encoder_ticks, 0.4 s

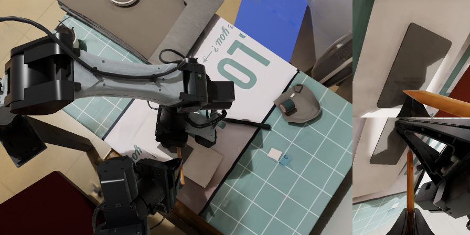R joints 63 96 56 -18 36 -86, 263 -10 95, 72 12 -68, 42 71 56, 7. L joints -32 130 96 -69 27 14, 276 45 17, -42 -28 -87, -57 -66 49, 0. Camera 253 -23 822, 9 13 -99, 81 -59 0
2766,3139,2690,1840,2459,1064,7,1684,3527,3137,1262,2357,2203,0

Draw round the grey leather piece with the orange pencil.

2762,3135,2674,1872,2451,1056,0,1686,3531,3125,1279,2339,2203,0
